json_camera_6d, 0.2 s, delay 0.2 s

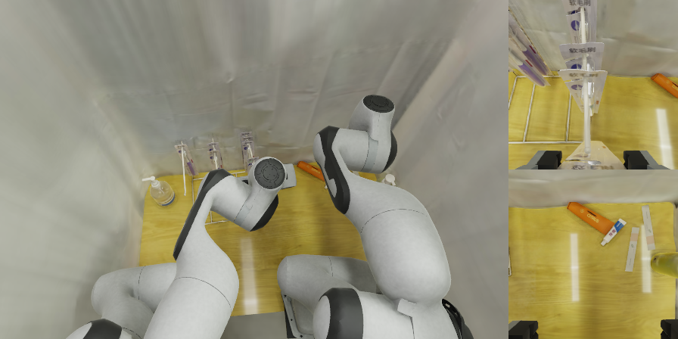R 287 -13 891, 1 49 87, 100 -7 3, 78. L 20 41 897, -5 12 99, 99 -14 7, 41. Camera 1126, -1 -48 -88
{"right": {"position": [0.287, -0.013, 0.891], "rotation": [-0.078, -0.867, 0.493, 0.997, -0.074, 0.029], "gripper": 0.078}, "left": {"position": [0.020, 0.041, 0.897], "rotation": [-0.148, -0.983, 0.109, 0.988, -0.141, 0.067], "gripper": 0.041}}

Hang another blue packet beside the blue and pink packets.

{"right": {"position": [0.287, -0.012, 0.891], "rotation": [-0.080, -0.867, 0.492, 0.997, -0.075, 0.030], "gripper": 0.078}, "left": {"position": [0.019, 0.036, 0.902], "rotation": [-0.151, -0.982, 0.111, 0.987, -0.144, 0.068], "gripper": 0.036}}
